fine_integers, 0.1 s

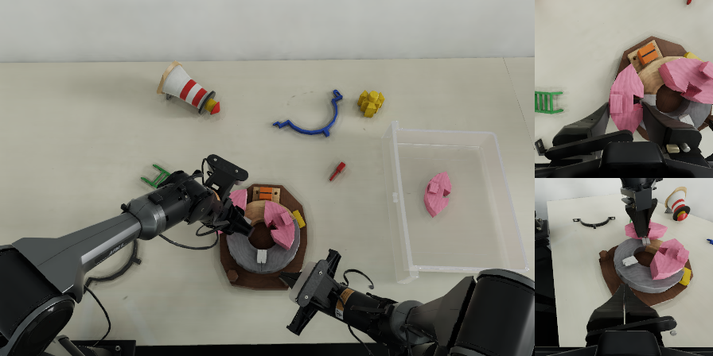R 156 -49 51, 44 69 -57, 85 -53 1, 0. L 283 74 69, 21 -15 -96, -55 -84 1, 49. Camera 9 -10 834, 42 -1 -91, -1 -100 0
15564,-4885,5105,-21415,-11905,-11214,0,28263,7366,6892,29032,-8648,3852,4896

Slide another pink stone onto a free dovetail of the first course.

15407,-5295,4609,-21650,-12010,-10958,0,27696,6674,6916,29008,-8617,3879,3692
